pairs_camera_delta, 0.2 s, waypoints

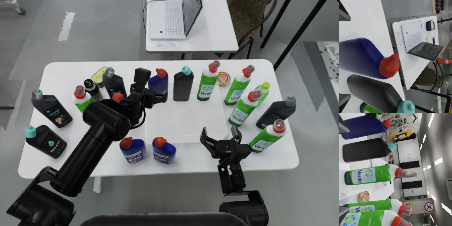R 177 41 761, -12 -86 49, 98 -2 19, 107. L -66 -100 841, 28 -44 86, 94 30 -15, 107. Camera 851, 2 -47 -88

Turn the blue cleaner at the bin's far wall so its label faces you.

L: position x=+1 y=+3 z=+6 rotation rx=+0.0 ry=-0.2 rz=+0.6
